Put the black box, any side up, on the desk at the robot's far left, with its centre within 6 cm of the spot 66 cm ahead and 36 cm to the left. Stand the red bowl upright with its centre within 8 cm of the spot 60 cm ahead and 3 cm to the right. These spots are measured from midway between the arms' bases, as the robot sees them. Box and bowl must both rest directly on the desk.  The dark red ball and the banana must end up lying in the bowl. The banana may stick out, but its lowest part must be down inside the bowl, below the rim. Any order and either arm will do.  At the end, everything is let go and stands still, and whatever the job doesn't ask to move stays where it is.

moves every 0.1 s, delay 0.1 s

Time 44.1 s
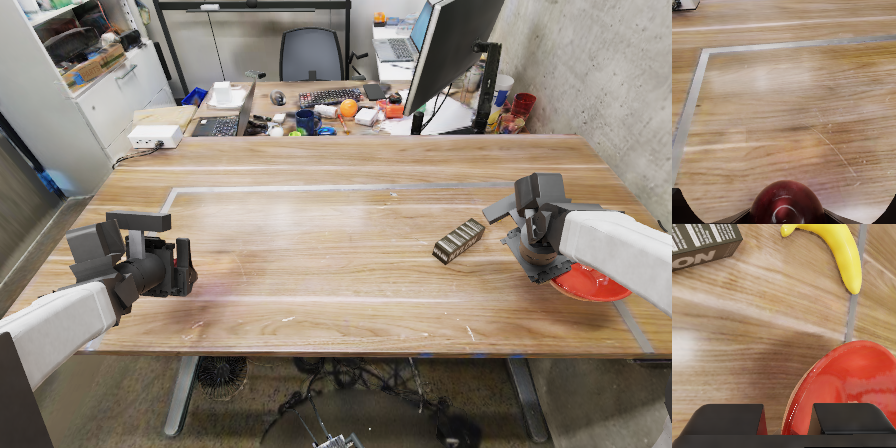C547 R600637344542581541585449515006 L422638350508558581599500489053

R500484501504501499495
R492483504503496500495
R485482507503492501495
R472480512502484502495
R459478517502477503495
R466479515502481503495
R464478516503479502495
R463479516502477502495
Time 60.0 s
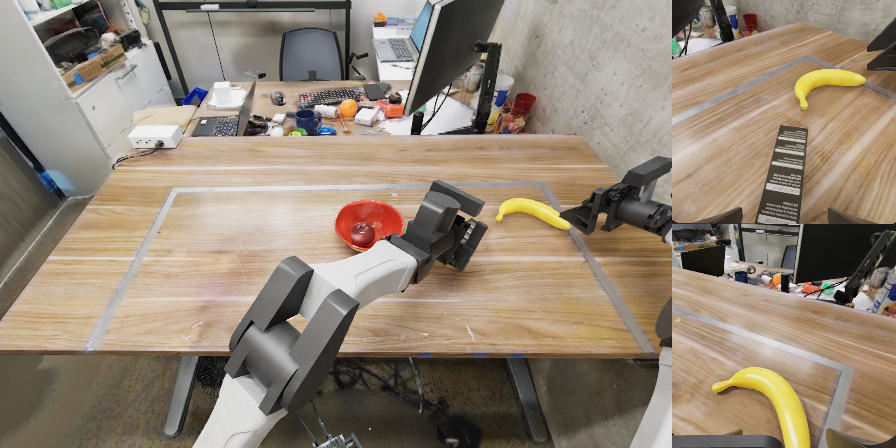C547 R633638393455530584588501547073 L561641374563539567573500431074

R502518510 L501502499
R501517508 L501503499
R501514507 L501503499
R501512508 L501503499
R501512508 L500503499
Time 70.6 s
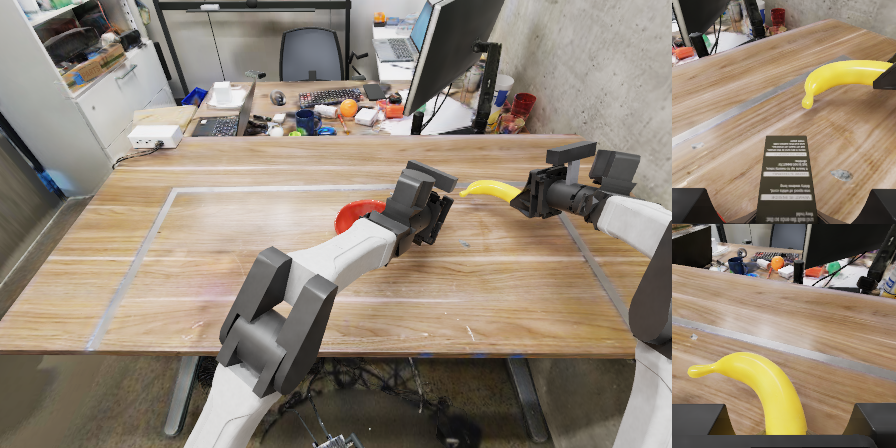C547 R600635396466543584594505535029 L547638386554543572579501439037

R470483496499505498490 L463430515511490492490
R477484496500505498490 L469434512511492492490
R472485495499505498490 L464433514512491492490
R471488492497506498490 L461434514512491492490
R466490489494507498490 L455435514512490493490
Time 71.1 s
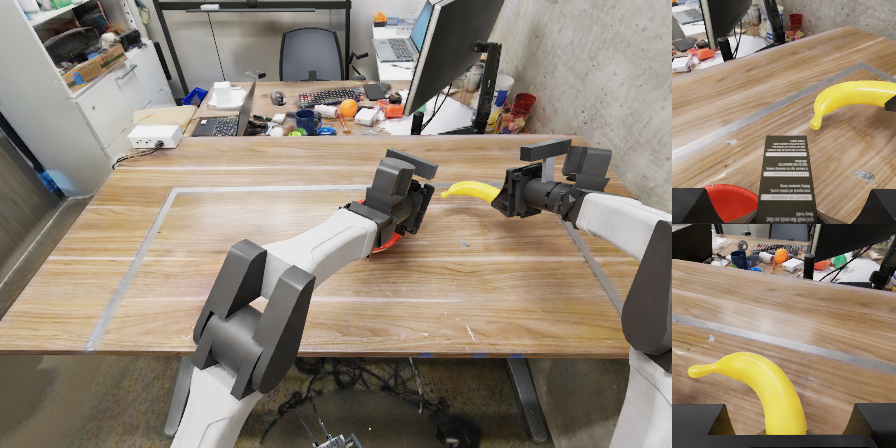C547 R588634394470548583595505532029 L536633388550542576583501444037

R475490492496506499490 L465438513512491493490
R486492493497505499490 L476440511512493493490
R485494490496506499490 L473440510513493493490
R478495487494507499490 L464442509512492493490
R468493486493507499490 L456441510512491494490
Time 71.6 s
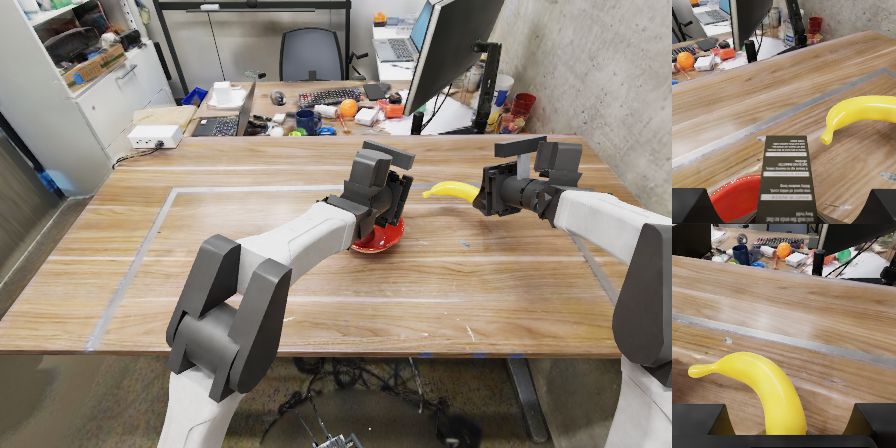C547 R579633392475552582596505527029 L526630389545542579586502450037

R470491489495504499490 L462440513513492494490
R468487491497505499490 L460439514514492493490
R472485491497507498490 L461441511514493494490
R470482491496509498490 L458445509513493494490
R479484493497507499490 L467446508513495495490
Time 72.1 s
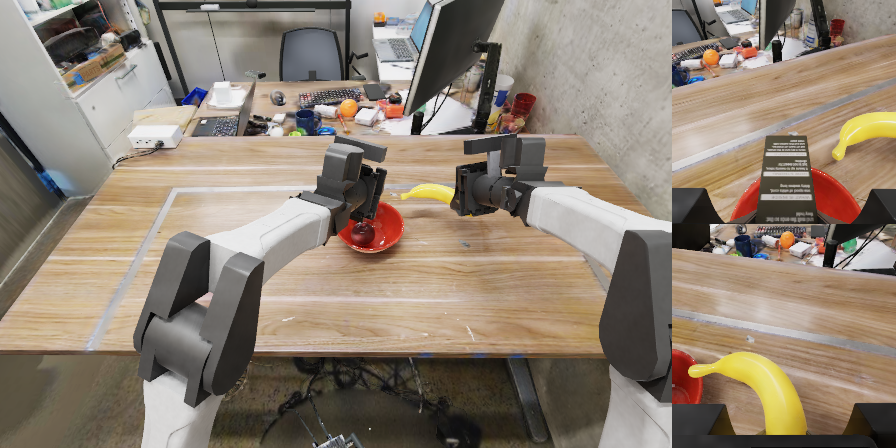C547 R563631389478556580597504524029 L511627392538541583590502457037

R473485493497506499490 L465446509514495494490
R472484495497507499490 L463447509514495494490
R468481496496508498490 L460447508514495494490
R462483496496508498490 L454447510514494495490
R459490494495508498490 L451447511514493495490
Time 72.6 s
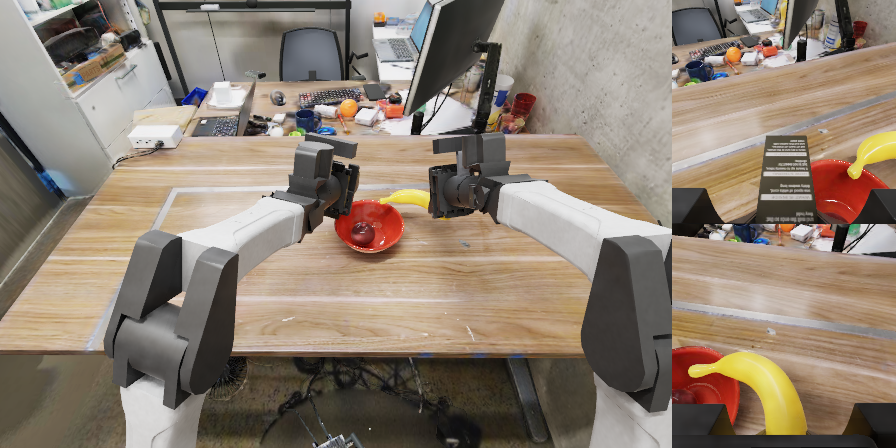C547 R549629386482561577598504519028 L497626395532541585593501464037

R462502491492509497490 L452447511515492496490
R469516491490509497490 L453449510515492496490
R474527493490509497490 L454451509515493497490
R478538493490508497490 L454452509514493497490
R488545494491507497490 L454457510514493497490
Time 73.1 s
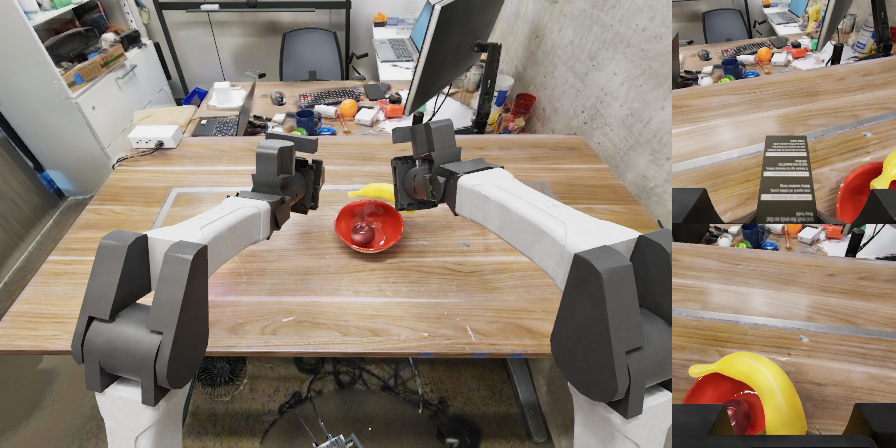C547 R532627383487564575599503514028 L478626398523539589597501474037

R495544497493505497490 L454462510513493498490
R500541500496504498490 L456468510512493498490
R503536501497504498490 L468468508512495499490
R502536502498503499490 L468473508511495499490
R501533503 L466480509510495499490
